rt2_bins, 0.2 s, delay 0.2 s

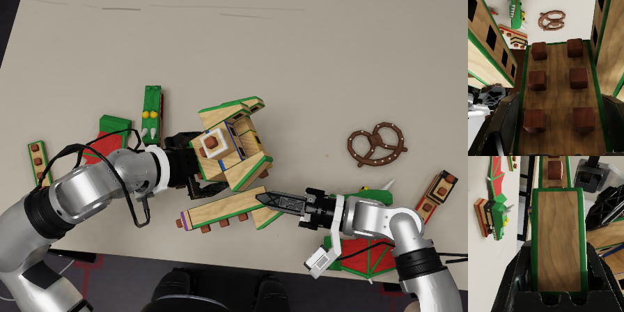R 254 -63 215, 15 98 -12, -17 14 98, 31. L 296 9 252, 33 -74 -59, 93 36 8, 65. Camera 99 -30 919, 30 3 -95, 9 -100 0

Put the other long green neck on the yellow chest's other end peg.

0 131 125 131 115 126 133 254 128 128 128 128 128 128 178
